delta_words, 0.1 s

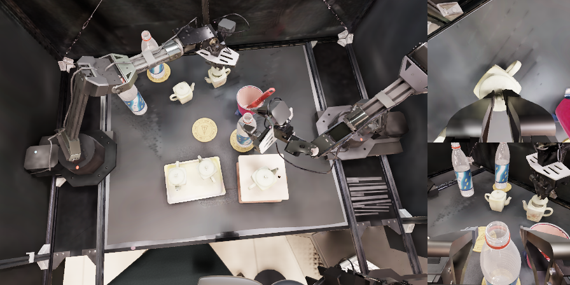R 90 717 305, -72 37 59, 64 2 77, 52. L 4 827 556, 9 98 17, 91 -1 -42, 8. Camera 933, -1 95 30, 100 1 0

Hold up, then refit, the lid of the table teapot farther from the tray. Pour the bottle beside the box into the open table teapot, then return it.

R right 0 open 1 L left 3 down 15 near 3 tipnear 1 tipleft 1 close 8
